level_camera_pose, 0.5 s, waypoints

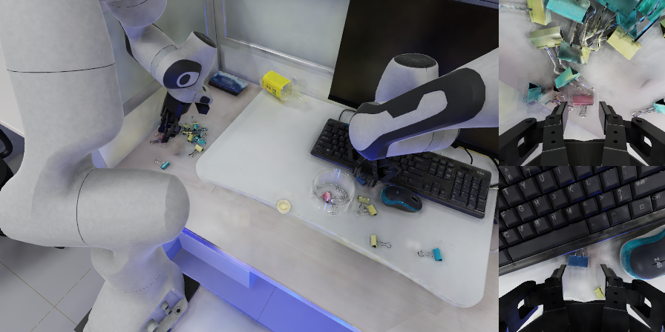R 293 638 504, 1 100 0, 67 -1 -74, 39. L -268 696 724, -48 87 -13, 34 4 -94, 37. Camera 735, 0 76 64, 100 0 0
R573659376501600500567499426039 L433674431452587487534504406037

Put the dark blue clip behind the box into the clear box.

R573663378500600500567500426039 L432677431453587487535504406037
